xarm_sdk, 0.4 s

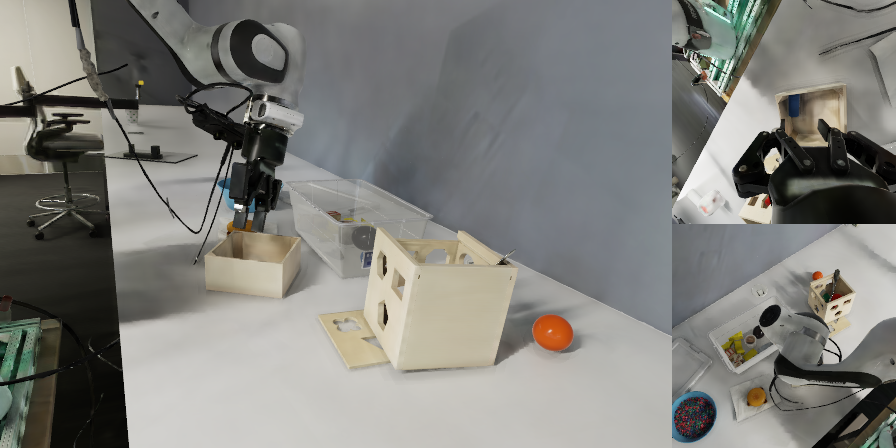R 419 99 100, -27 -27 -92, 67 64 -38, 61. Camera 208 -636 356, 44 85 -31, 90 -44 5
arm.set_servo_cartesian([418.6, 98.9, 99.5, -157.6, 0.1, 133.9])
arm.set_gripper_position(588)

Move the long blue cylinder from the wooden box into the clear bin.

arm.set_servo_cartesian([396.5, 100.9, 66.5, -157.1, 0.0, 137.0])
arm.set_gripper_position(350)
